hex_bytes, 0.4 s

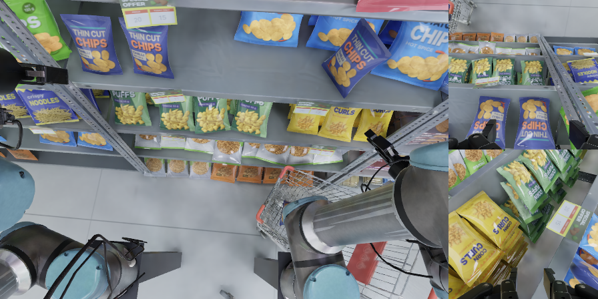R 436 878 322, -39 38 84, -53 -84 13, 36. L -351 533 320, 4 89 45, -100 1 7, 87. Camera 840, 0 95 31, 100 0 0

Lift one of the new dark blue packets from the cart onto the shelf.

A1D31B92093699E721962800800800800800800013
